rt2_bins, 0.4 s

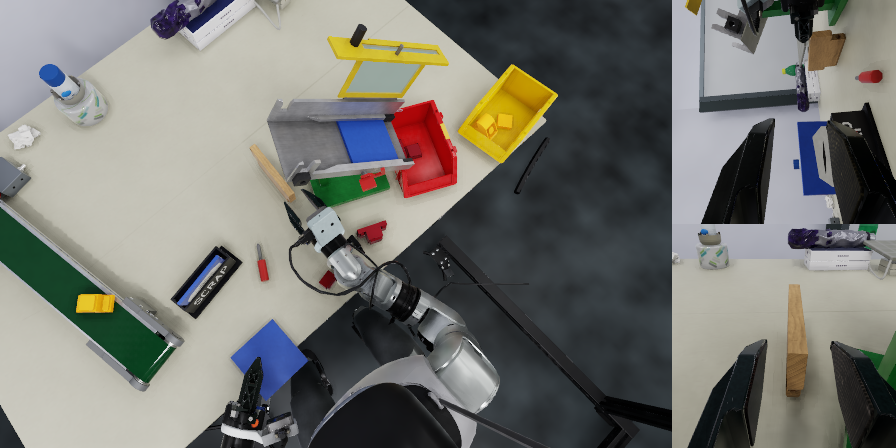R 377 -123 85, 100 3 -2, 3 -100 0, 37. L 178 97 108, 67 -74 -3, 8 11 -99, 29. Camera 136 -33 823, 21 -16 -96, -60 -80 0

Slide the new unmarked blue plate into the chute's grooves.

0 128 128 128 128 128 128 137 98 147 115 121 132 139 162
